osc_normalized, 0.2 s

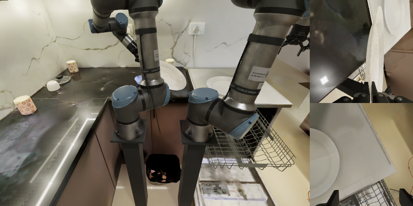R 344 -699 286, 18 -9 -98, -43 -90 0, 88. L 453 104 203, -26 -70 -67, -24 -62 75, 6. Camera -560 -2 581, 82 6 -58, 5 -100 -3

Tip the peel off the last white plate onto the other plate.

[0.000, 0.000, 0.000, 0.000, 0.000, 0.000, -1.00, 0.142, -0.341, -0.101, -0.155, 0.051, 0.010, 1.00]
